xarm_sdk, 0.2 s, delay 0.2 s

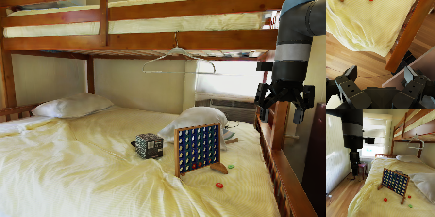R 328 7 362, 0 2 -100, -66 -75 -2, 85. Camera 187 589 484, 70 -69 -19, -69 -72 3
arm.set_servo_cartesian([328.0, 7.5, 362.0, -179.1, 0.5, -41.4])
arm.set_gripper_position(850)

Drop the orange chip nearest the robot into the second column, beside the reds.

arm.set_servo_cartesian([348.1, -2.6, 342.0, -179.3, 0.9, -34.9])
arm.set_gripper_position(450)
